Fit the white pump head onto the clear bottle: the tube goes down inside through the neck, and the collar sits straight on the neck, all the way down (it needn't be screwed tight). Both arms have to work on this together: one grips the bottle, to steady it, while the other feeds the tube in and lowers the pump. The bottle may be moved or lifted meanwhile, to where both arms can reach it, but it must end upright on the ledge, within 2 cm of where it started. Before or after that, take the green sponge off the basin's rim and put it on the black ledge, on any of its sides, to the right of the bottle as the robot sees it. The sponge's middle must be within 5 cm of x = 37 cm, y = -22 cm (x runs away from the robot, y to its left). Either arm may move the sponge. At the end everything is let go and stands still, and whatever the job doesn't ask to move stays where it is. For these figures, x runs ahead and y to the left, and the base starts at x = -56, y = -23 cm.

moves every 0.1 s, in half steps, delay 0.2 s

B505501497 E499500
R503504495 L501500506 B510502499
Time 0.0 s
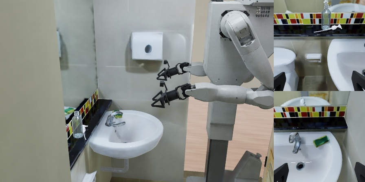C519 R542649756409538515517502599089e698635723 L524651632409539513515502599089e681635614 E500553

R503504495 L501498506 B514503500
B518503500
B519504500
B520504500
B520504500
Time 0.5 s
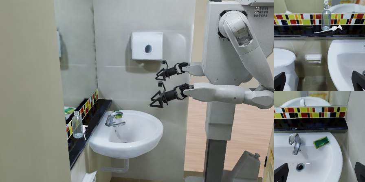C519 R539649756409538515517502599089e695635723 L521651632409539513515502599089e679635614 E500553

B520504500
B519504500
B519505500
B519505499
B519505500
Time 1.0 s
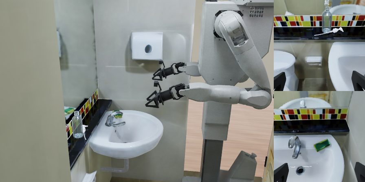C519 R534649756409538515517502599089e689635723 L515651632409539513515502599089e673635614 E500553

B520505500
B520504500
B520504500
B520504500
B520504499
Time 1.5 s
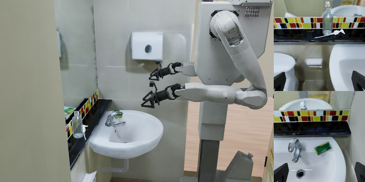C519 R527649755409538515517502599089e682635723 L509651632409539513515502599089e666635614 E500553

B519505500
B519505500
B519505500
B519504500
B520504500
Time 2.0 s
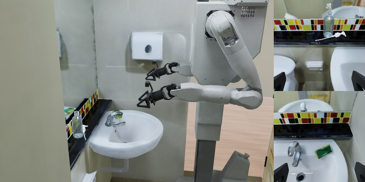C519 R520649755409538515517502599089e676635723 L502651632409539513515502599089e660635614 E500553

B520504500
B520504499
B520505500
B520505500
B519505500
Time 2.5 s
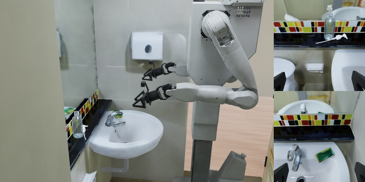C519 R514649755409538515517502599089e670635723 L496651632409539513515502599089e654635613 E500553

B519505500
B519504500
B519504500
B520504500
B520504500
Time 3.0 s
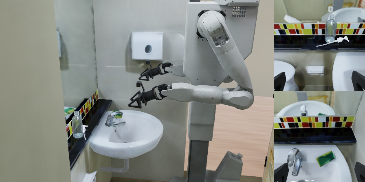C519 R508649755409538515517502599089e664635722 L490651631409539513515502599089e648635613 E500553

B520505499
B520505499
B519505500
B519505500
B519504500
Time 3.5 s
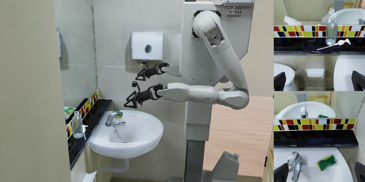C519 R502649755409538515517502599089e657635722 L484651631409539513515502599089e641635613 E500553

B519504500
B520504500
B520504500
B520505500
B520505499
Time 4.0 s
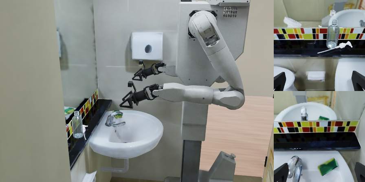C519 R496649755409538515517502599089e651635722 L477651631409539513515502599089e635635613 E500553

B520505499
B519504500
B519504500
B519504500
B519504500
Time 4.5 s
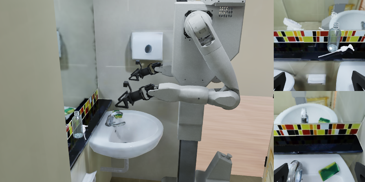C519 R489649755409538515517502599089e645635722 L471651631409539513515502599089e629635613 E500553

B520505500
B520505500
B520505500
B520505499
B520504500
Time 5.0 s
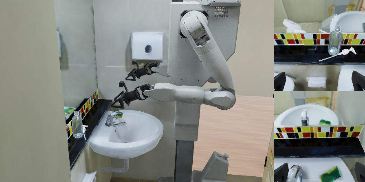C519 R483649754409538515517502599089e639635722 L465651631409539513515502599089e623635613 E500553

B519504500
B519504500
B519504499
B519505500
B520505500
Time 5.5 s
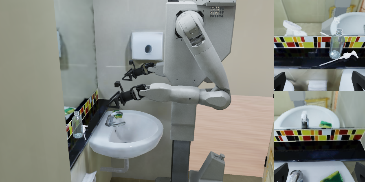C519 R477649754409538515517502599089e632635722 L459651631409539513515502599089e616635612 E500553

B520505500
B520505499
B515503500
B510502500
B505502500
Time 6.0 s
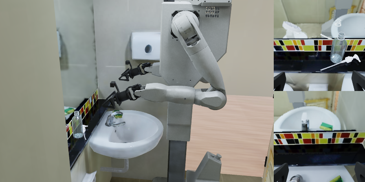C519 R471649754409538515517502599089e627635721 L452651631409539513515502599089e610635612 E500553

hold
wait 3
R498500500e498500500
R491500497504496501500e494502503
R483500493511490502500e489506506
R473504486517484503500e483508509
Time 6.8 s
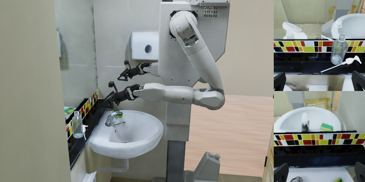C519 R469649754409538515517501599089e624636721 L451651631409539513515502599089e608635612 E500553

R465504481521480505500e476512512
R458506476525476506500e470514515
R457514470529470506500e466514515
R456524464533466503500e462516518
R455532460536462498500e459516521
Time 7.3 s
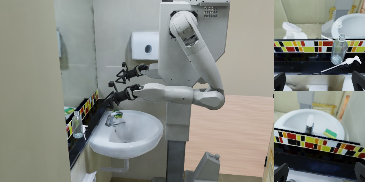C519 R463651749406533506500483599089e620637723 L451651631409539513515502599089e608635612 E500553

R457542456540458496500e453516522
R463552457543456493500e451516522
R469566460545452487500e449516524
R479578467548450482500e447514525
R485586480549452478500e445514525
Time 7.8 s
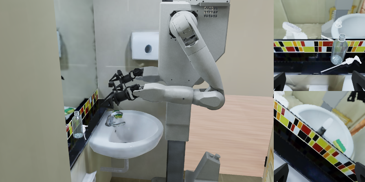C519 R454662738410540484464452580089e610641728 L451651631409539513515502599089e608635612 E500553

R495592493551454474500e447512525
R505596505550454470500e447510525
R512594524552456468500e447508525
R517590542551460464500e449506524
R521580555551466464500e449506524
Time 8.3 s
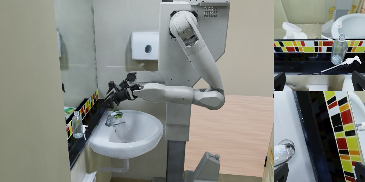C519 R455687734433570473426441530089e599644733 L451651631409539513515502599089e608635612 E500553

R522568565549470464500e453504522
R526554573547472464500e457502521
R524542577543476465500e460502518
R520528574538482470500e464500518
R517516566532486475500e470500515
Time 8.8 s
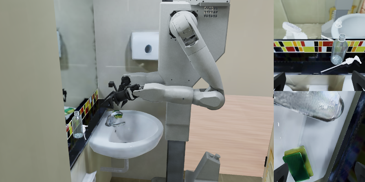C519 R463706749467594496407467484089e588645737 L451651631409539513515502599089e608635612 E500553

R513508555527488480500e476500512
R509504541520492485500e481500509
R504502524511496490500e487500506
R500498510e492500503
R496498503
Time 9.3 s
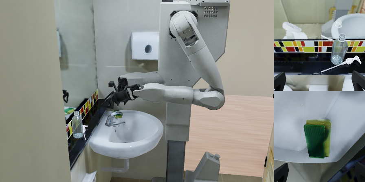C519 R467710763485598517405491470089e582645740 L451651631409539513515502599089e608635612 E500553

hold
hold
hold
R497516509500498500487 L492514515489506492460
R494536515500496500487 L487528532479514483460
R495550519500496500494 L479530544475518480473
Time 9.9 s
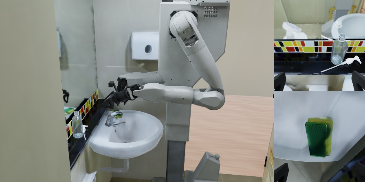C519 R467710763487598517405492469086e581645741 L451651631410541513515503599082e607635611 E500553

R497552521 L473528535471518480493
R493554517 L473530533471518480500
R490558514 L473528535473518480500
R490554512 L473528537473518480500
R490550512 L473528535473518482500
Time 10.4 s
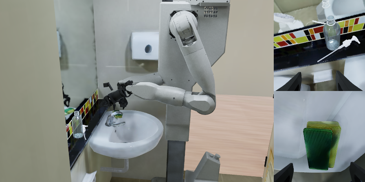C519 R466723767486598517406493467075e578644743 L447659642421559514531519593046e594639604 E500553

R490542512 L473528533471518482500
R492538511 L472528531471518480500
R493520507 L478538540468516475500e480522706
R497506505 L484556567466522465500e461516703
R496498503502500502468 L481558572462524462500e439510678
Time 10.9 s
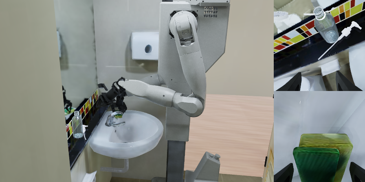C519 R465734769487598517406493467075e573644743 L442664647430571510546533582046e580643606 E500553

R496498503502500502468 L473556571457524460500e421506650
R498498500500500502480 L471556569455526459500e406502622
L469556574455526459500e396500596
L465554572455526461500e388498574
L461550573458526464500e388494562
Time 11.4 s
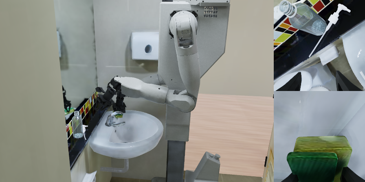C519 R464735769487598517406493467047e573644744 L440673656444583504561538570046e575645627 E500553

R505474495500500500507 L453546564463524469500e392488558
R509448491 L450542555468520475500e399484552
R508428485 L454536544475516482500
R514432486 L459534535481514485500
R516432485 L460534529482512487500
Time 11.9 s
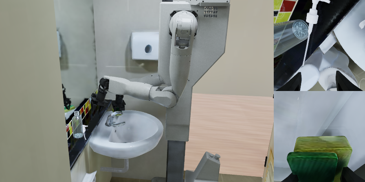C519 R463729768485597518406492467047e574644744 L433686669467593484582536544046e552643641 E500553

R510458488 L474522516489506492500e463484534
R508456489 L466520516491506493500e459482537
R510450486 L464530526493506493500
R510444484 L459536523491508491500
R505454483 L460522516493506495500
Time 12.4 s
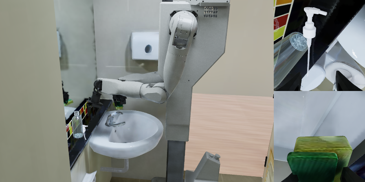C519 R466714766486597518406492467047e580644743 L425693675475593475589533533046e539639648 E500553

R506476489 L473510510495504497500
R507482493 L479508509495502497500
R505480493 L483512509
R505480493 L483514507498502498500
R503482491 L485510508498502498500
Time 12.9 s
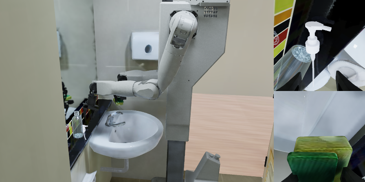C519 R466704764485597518406492467047e582645742 L418700679479593470592530527046e528635652 E500553

R505486493 L485508504498502498500
R505488493 L485506504498502498500
R505488493 L487506506
R505486493 L486506504498502498500e473490498
R503492495 L490504504e479492493
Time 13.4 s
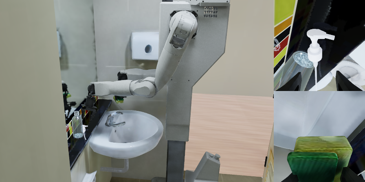C519 R467700763485597518406492467047e583645741 L415703680480593468593529524046e524632654 E500553

R503498495 L491500497
R504502497 L495500493
R504502497 L496502490
R504502497 L498502490
R504502497 L497500492
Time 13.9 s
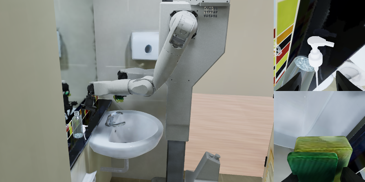C519 R467698763485597518406492467047e583645741 L414704684480593468593528523046e521631655 E500553

R504502497 L497500494
hold
hold
hold
hold
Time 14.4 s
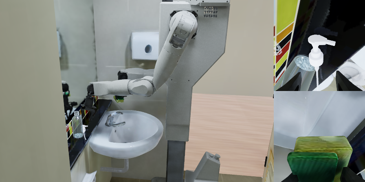C519 R468698762485597518406492466047e583645741 L414704683480593468593528523046e520631655 E500553

L496510485
L491522471500498500500
L490532465
L491536469
L493534483
L494530491
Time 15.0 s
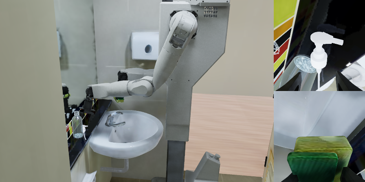C519 R468698762485597518406492466047e583645741 L412707678480592468593529525046e519631654 E500553

L495520497
L498516498
L496514499
L498514498
L498512500
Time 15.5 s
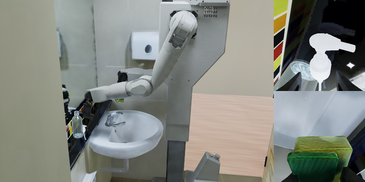C519 R468698762485597518406492466047e583645741 L411715673480592467593529524046e517629653 E500553

L498512502
L498512502
L499512504e487494496
L501506506e489496494
hold
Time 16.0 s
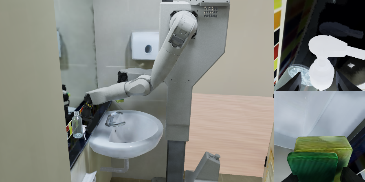C519 R468698762485597518406492466047e583645741 L410718672481592467593528525046e515628654 E500553

L498498500500500500467
L500500498498500498467
L500498500500500500480
L500498500500500500485
L502502500500500500485
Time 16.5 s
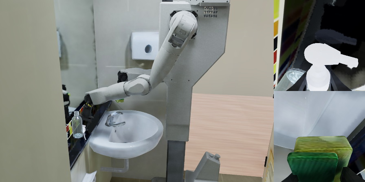C519 R468698762485597518406492466047e583645741 L410719674481593468593528524029e514628653 E500553

L502502500500500500485
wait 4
L511486504
R498498500 L518468509
L524454508
L528452508
R477500479500506500500 L524448496509500503490
R455498460500512500500 L520446487515500506490
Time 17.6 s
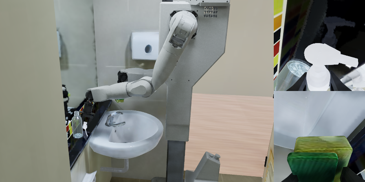C519 R468698762486597518406492466047e583645740 L414712675481593468593527524029e519631651 E500553

R454496463498512502500 L512462486511500504490
R446492454498510502500 L511472480513498504490
R446496456500514500500 L509470482519500503490
R439498451500518500500 L508460476521500505490
R451494459498512502500 L507476481513500504490
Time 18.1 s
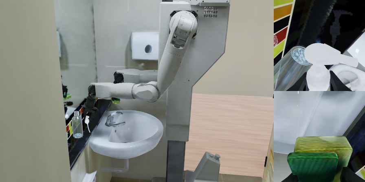C519 R461698756487597518404492474047e576645735 L417702675479595476592528526029e527636645 E500553

R452494455498510502500 L507476483513500504490
R448496456500514500500 L506466485517500503490
R444500452500516498500 L507460481519500505490
R451494461498510502500 L503472483513500504490
R449488460500510502500e453490495 L505474483513500504490
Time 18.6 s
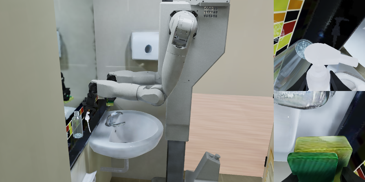C519 R449699746491598520401493487047e563644727 L419693670475596492591526531029e535640639 E500553

R447494458502516500500e445486499 L506466485517500505490
R444502456502516500500 L511464482521502505490
R453492471500510502500 L505472483513500504490
R454492463498510502500 L505474481512500502490
R446496456500516502500e442480495 L505466483517500503490
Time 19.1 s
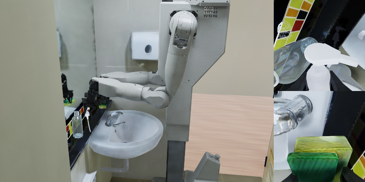C519 R439699736493597521400494498047e551641723 L420686667471596505590525535029e539642636 E500553

R441500447500516500500e430474495 L510458484521502505490
R450490465500508502500 L503472483513500504490e512504472
R455500473500510502500 L506472485513500504490e509504468
R453516459500512502500 L505466479515500506490
R453528449502512498500e434466490 L507460479519500505490
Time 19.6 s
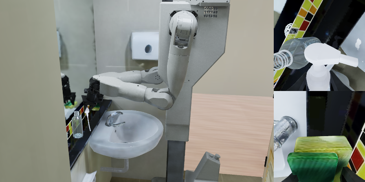C519 R426697725494598521401492508047e537636719 L421677662468593519590523538029e543643632 E500553

R467514457500506500500e452476506 L504472485513500504490
R469518471 L504470489515500504490e509502478
R471538482 L508464487519500505490e512504472
R481558469502504498500 L506458477519500507490
R486552462e456470489 L503450467522500509490
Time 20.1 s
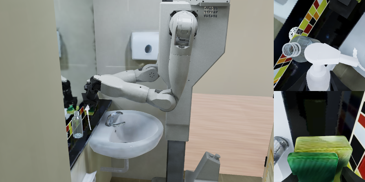C519 R419702714495598521401492514047e528631716 L422671658465589530589520542029e546644628 E500553

R488544461e459472494 L504442475530500507490
R486532490 L501438482532500507490
R487526506 L498440486532500509490e502500488
R497518509 L492442499534502509490e498500488
R500506502 L488446498532502509490
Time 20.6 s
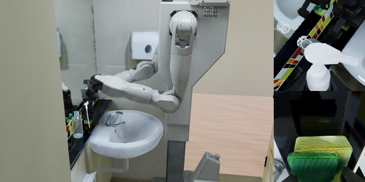C519 R416716707496598521401493515046e519624713 L422658650460578548587516546029e549644624 E500553

R498496498500500500524e497500517 L475450496530500508490
R498498500500500500524e497500521 L468450505530498507490
R495496509502500502516 L458446531534502509490e466494517
R495496517 L454450542534502509490e464492514
R503474506 L445458535532500509490
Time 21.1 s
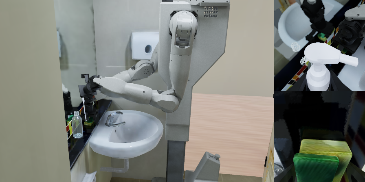C519 R417719706497598520401494514068e517623714 L419645648454558567586510550029e546644625 E500553

R509452494 L440458534532500509490
R510434488491502507521e549538551 L445460535530500509490e458488519
R522438484483506511521e562544557 L453464538526500508490e466490505
R526464496487506508512 L471476525515502504490
R523478492484508513500 L484490502
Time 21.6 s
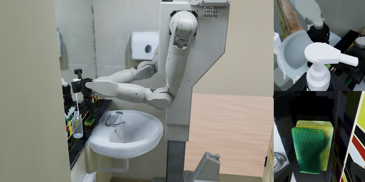C519 R415706706493598517402490517083e522628719 L406633660452531582587501550029e537642631 E500553

R526478474472510517500 L491494497
R528478461467510519500 L496496499e502502473
R533488462468508517500e571532513 L496496499e503502467
R530488461469508519500e566528510 L499500494
R528488469469510519500 L499502496
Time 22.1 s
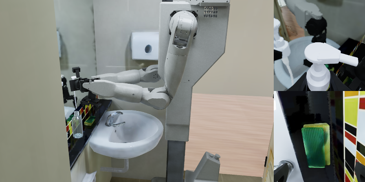C519 R418697704481598501406481528089e535635724 L403631662452526584587500550029e534641630 E500553

R525488468469512519500
R526488457468510517500 L501500504e505502479
R526488445466508517500e560516484 Le504502475
R523486442465506520500e559514487
R523488452467506519500 L498500490
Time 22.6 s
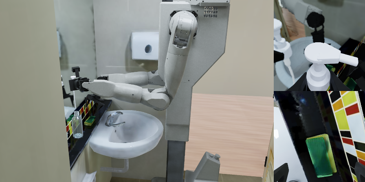C519 R422693700461589478415474546089e551641723 L403630662452526584587500549029e534641626 E500553

R522490458469508519500 L497500496
R519490452466510517500
R519488442466508517500e548506486
R517488441467508519500e546506495 Le503500481
R516490451469506519500 Le503500481
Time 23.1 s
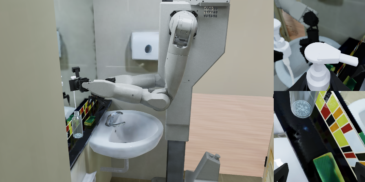C519 R424689694444574462424473559089e563643717 L403631661452527583587500550029e534641625 E500553

R514496463469510519500
R513494457467510519500
R515490441465508520500e532502497
R517492439464508518500e528502510
R515498453469506519500
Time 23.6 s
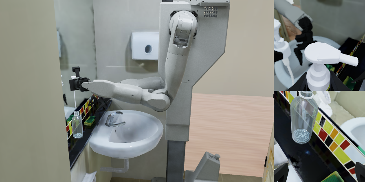C519 R425685686426546451437478575089e573644712 L403631662452527584587501549029e534641622 E500553

R510506484481506509500e513502516 Le503500493
R512502472479506509500e511502517
R510492460476504514500
R509494466476506514500
R509496464478506512500e503500508
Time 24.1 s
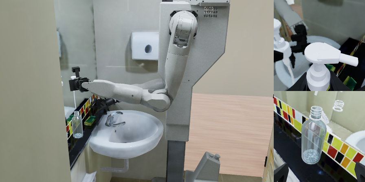C519 R427684678418523448444487582089e577644714 L403631661452527583587500550029e534641622 E500553

R509498468485502506500e502504526
R510504474491498506500
R504498487487504508500
R501490482481506509500e494502511
R505492469481504509500e492502515
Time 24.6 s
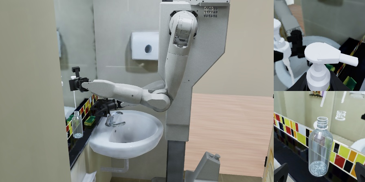C519 R428684674414509450449494586089e578644714 L403631661452527583587500550029e534641622 E500553

R507496468491498506500
R504502487
hold
R501498492
R503498491
